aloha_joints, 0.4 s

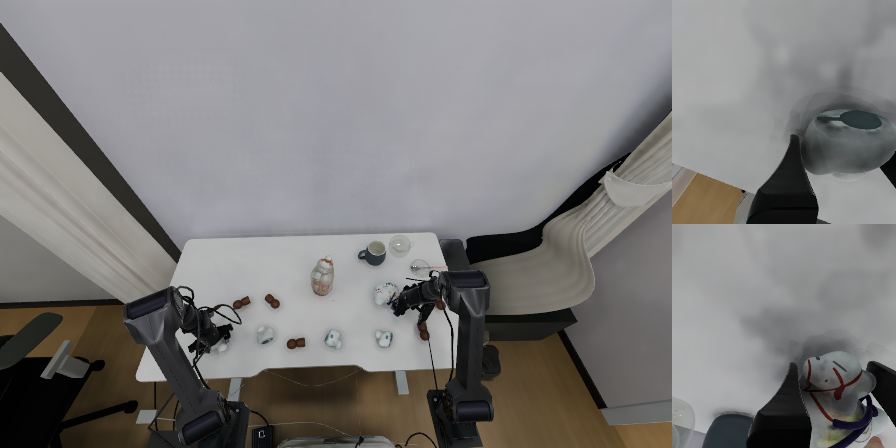R joints -2 133 -54 88 13 45, 368 -260 31, 26 21 -94, -75 66 -6, 59. L joints 26 129 -44 10 10 -16, 246 419 21, -2 2 -100, 50 -86 -2, 63. Camera -54 11 1057, 63 -3 -78, -5 -100 1
[0.453, 2.246, -0.777, 0.178, 0.177, -0.279, 0.63, -0.033, 2.315, -0.949, 1.532, 0.231, 0.783, 0.59]

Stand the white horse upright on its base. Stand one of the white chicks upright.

[0.459, 2.170, -0.766, 0.122, 0.246, -0.203, 0.22, 0.056, 2.210, -0.920, 1.284, 0.127, 0.876, 0.17]
